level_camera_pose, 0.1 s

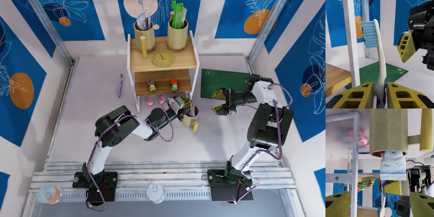R 242 785 480, -83 54 14, -17 -1 -99, 62. L 116 784 486, 81 -15 57, 58 -1 -82, 11. Camera 960, -1 87 50, 100 1 0
R561696370417554514483499401062 L529696372581485557558499418011

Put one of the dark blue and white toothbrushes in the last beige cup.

R560696370417554514483499401061 L529703372581489558559501419000
